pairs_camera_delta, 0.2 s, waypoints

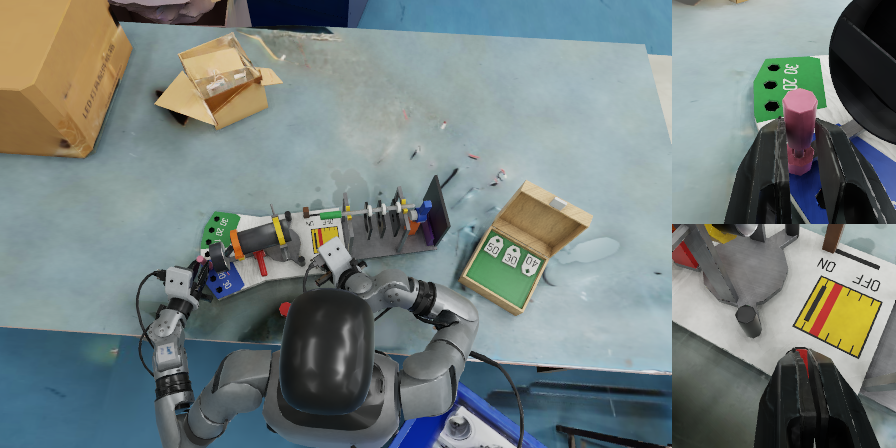R -21 80 946, -46 -30 84, 80 -54 24, 3. L -298 88 955, 20 -74 64, 98 21 -7, 15. Camera 983, 2 -38 -92

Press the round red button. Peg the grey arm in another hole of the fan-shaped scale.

R: rotation rx=+0.2 ry=-0.2 rz=-0.4 grip=-1 | L: position x=+12 y=+27 z=-12 rotation rx=-0.7 ry=+0.1 rz=+0.6 grip=-15
